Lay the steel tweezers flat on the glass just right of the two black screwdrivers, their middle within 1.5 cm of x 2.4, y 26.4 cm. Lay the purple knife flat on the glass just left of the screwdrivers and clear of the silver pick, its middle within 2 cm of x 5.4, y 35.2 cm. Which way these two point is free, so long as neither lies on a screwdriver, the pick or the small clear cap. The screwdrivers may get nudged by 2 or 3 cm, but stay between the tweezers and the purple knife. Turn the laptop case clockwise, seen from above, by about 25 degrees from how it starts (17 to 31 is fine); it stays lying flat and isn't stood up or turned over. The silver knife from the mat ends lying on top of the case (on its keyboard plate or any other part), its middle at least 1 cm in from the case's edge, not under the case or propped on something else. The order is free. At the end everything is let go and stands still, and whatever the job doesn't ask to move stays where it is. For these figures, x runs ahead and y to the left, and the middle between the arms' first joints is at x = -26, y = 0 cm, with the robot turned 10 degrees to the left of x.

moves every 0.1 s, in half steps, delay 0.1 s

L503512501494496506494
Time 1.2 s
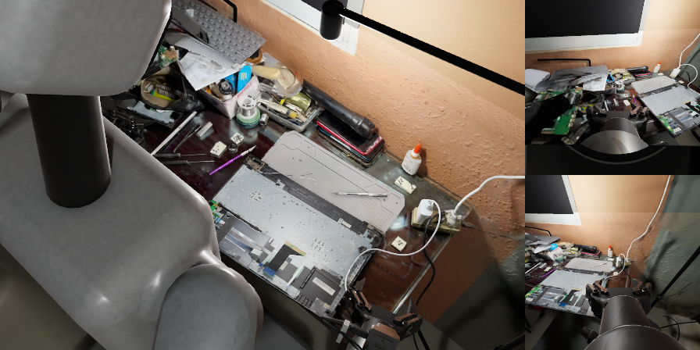C559 R557738329535558573590499457090e472671206 L431743435568558545555499417090e336695328

L507522503489494512494
L517524504485494514488e423436618
L518528505483492518491e389374683
L511548491477494527486e415366713
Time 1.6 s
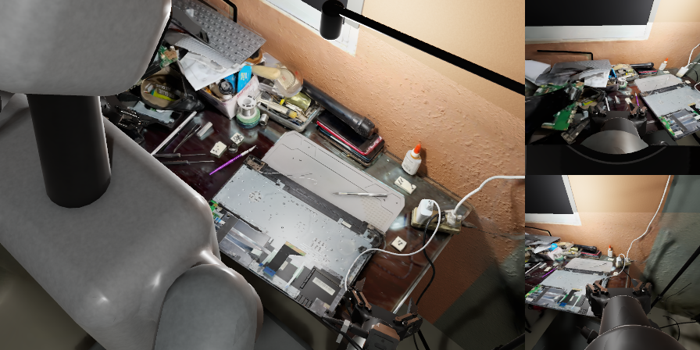C559 R557738329535558573590499457090e472671206 L433747437561566544561496421080e331690342

L512550490477494527490
L514552496477492527483
L514554503473488529488e537452692
L514552507474488531481
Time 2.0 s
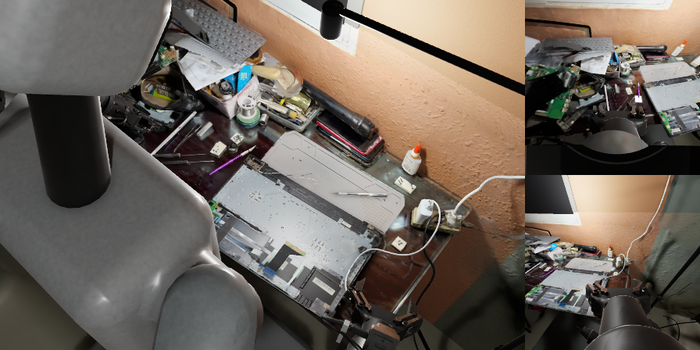C559 R557738329535558573590499457090e472671206 L436757435544584533568493427062e325669384

L513552513476488529487
L511556517476486532480e714270750
L495562525474484541486e739320692
L511564517472486537481e713416625
